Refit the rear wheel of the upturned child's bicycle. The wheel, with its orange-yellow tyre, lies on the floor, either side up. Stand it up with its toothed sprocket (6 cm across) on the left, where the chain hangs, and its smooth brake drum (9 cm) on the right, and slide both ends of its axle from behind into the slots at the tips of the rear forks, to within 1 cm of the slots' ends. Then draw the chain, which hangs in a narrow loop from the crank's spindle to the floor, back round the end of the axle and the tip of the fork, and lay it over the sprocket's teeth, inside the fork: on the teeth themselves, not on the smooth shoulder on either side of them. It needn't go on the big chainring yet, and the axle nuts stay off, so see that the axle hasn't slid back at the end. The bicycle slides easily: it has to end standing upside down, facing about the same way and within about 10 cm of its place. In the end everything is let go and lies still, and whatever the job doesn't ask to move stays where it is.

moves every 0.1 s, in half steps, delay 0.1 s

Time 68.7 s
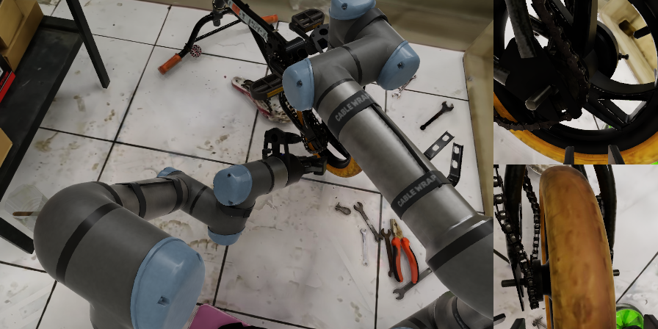C562 R564696395518598504585483549087 L556722371572551547569442457029

R496468496 L493486496
R496472496 L493486496
R496474496 L493488496
R496476496 L494488497
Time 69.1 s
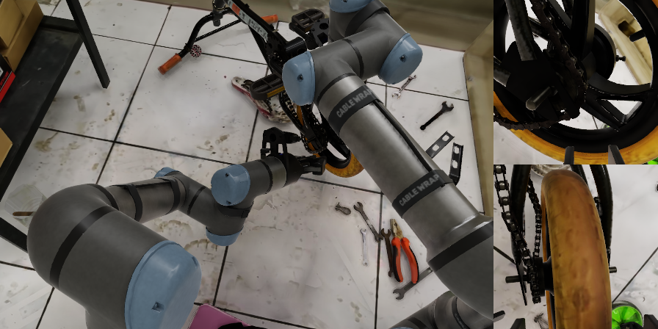C562 R563692395518598504585483549087 L555721371572551547569442457029

R497478497 L496490496
R497480497 L497490497
R497482497 L497490497
R497482497 L497492497
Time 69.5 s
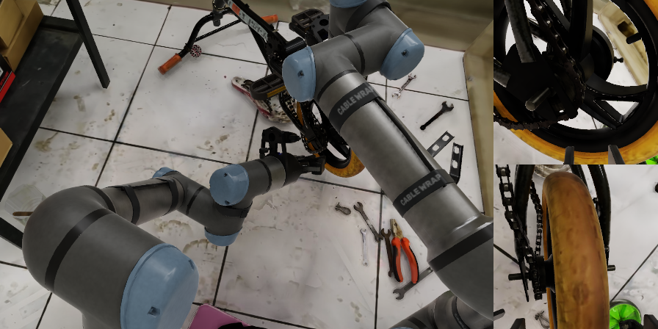C562 R563689395518598504585483549087 L555719370572551547569442457029

R497484497 L497492497
R497486497 L497492497
R497486497 L497494500
R500488497 L497494500
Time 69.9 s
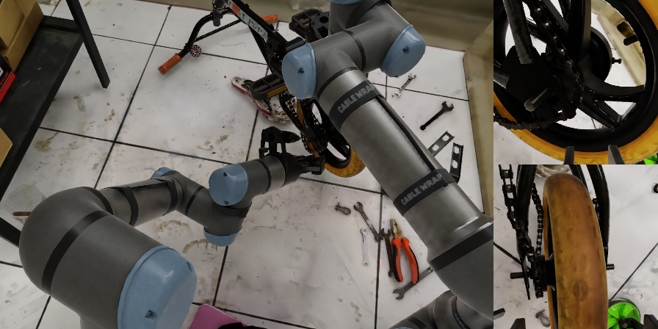C562 R562688395518598504585483549087 L554719370572551547569442457029

R500488497 L497494500
R500490497 L499494499
R500490497 L499494499
R499490499 L499494499
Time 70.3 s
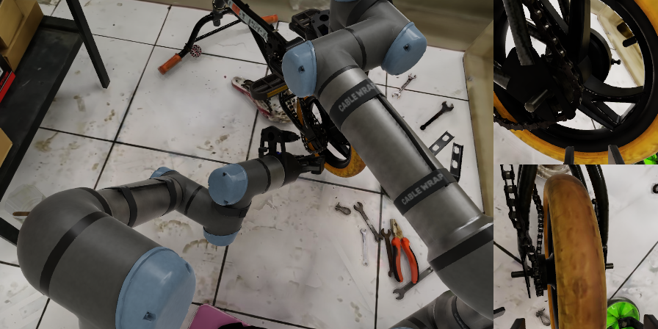C562 R562686395518598504585483549087 L554718370572551547569442457029

R499490499 L499494499
R497490497 L499494499
R497490497 L499494499
R498492496 L499494499
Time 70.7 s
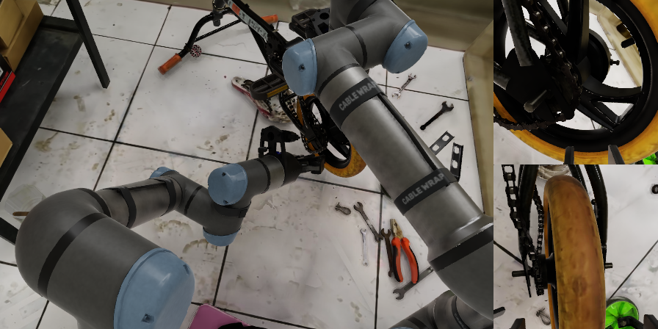C562 R562685395518598504585483549087 L554718370572551547569442457029

R500492497 L499496499
R500494497 L499496499
R500494497
R500496497
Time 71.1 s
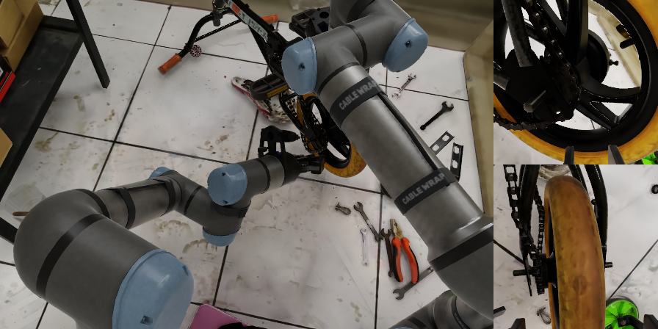C562 R562685395518598504585483549087 L554717370572551547569442457029

hold
hold
hold
hold
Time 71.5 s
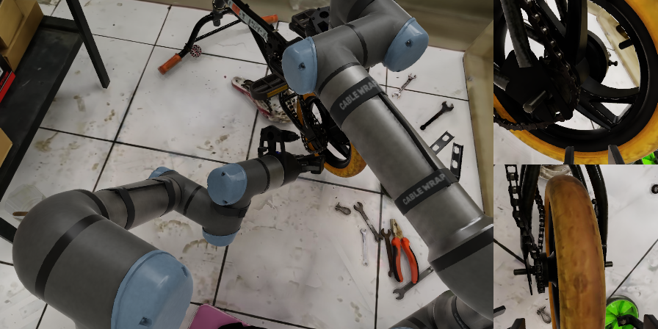C562 R562684394518598504585483550087 L554717370572551547569442457029

hold
hold
hold
hold
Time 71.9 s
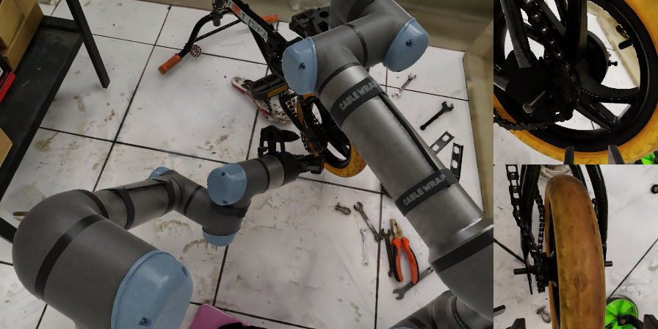C562 R562684394518598504585483550087 L554717370572551547569442457029

hold
hold
hold
hold
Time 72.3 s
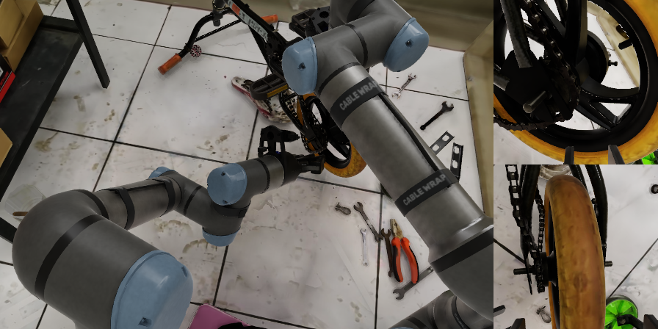C562 R562684394518598504585483550087 L554717370572551547569442457029

done
